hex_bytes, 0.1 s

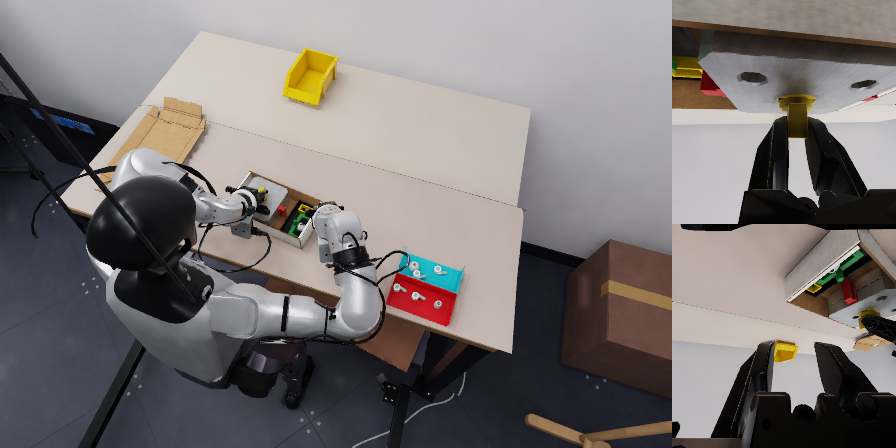R -26 784 493, -11 71 69, -99 -2 -14, 33. L -188 860 588, 22 67 71, -95 -1 31, 12. Camera 937, 0 86 50, 100 0 0

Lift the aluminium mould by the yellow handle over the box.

8008008008008008009A58158048177FC8047F8FFF
